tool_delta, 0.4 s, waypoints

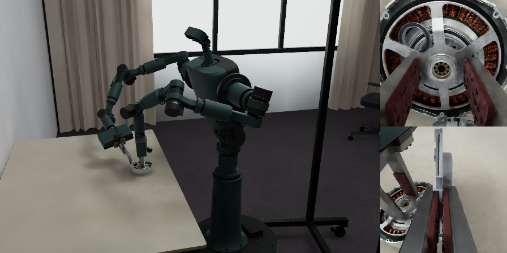R -309 748 1709, 50 42 -75, -86 20 -46, 2. L -229 798 1692, 0 100 7, 18 7 -98, 27. Base. Camera 844, 0 34 94, 100 0 0

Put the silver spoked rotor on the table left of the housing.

R501500499500500499498 L500500503500500500473 B500500500
